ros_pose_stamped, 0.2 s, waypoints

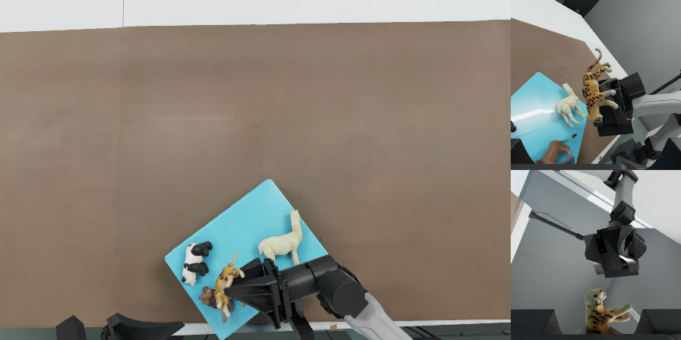R 299 61 293, -25 95 20, -42 -30 86, 23. L 211 138 291, 52 -82 -25, -54 -54 65, 48. Camera 409 8 865, 14 1 -99, -2 -100 -1
right_pose: {position: {x: 0.2988, y: 0.0605, z: 0.2932}, orientation: {x: -0.236, y: 0.586, z: 0.770, w: 0.093}}
right_gripper: {position: 0.0229}
left_pose: {position: {x: 0.2111, y: 0.1376, z: 0.2906}, orientation: {x: 0.783, y: -0.109, z: 0.395, w: 0.469}}
left_gripper: {position: 0.0477}

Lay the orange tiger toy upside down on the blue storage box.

right_pose: {position: {x: 0.2897, y: 0.0728, z: 0.3051}, orientation: {x: -0.286, y: 0.557, z: 0.771, w: 0.118}}
right_gripper: {position: 0.0000}
left_pose: {position: {x: 0.2114, y: 0.1419, z: 0.2948}, orientation: {x: 0.781, y: -0.099, z: 0.398, w: 0.471}}
left_gripper: {position: 0.0476}
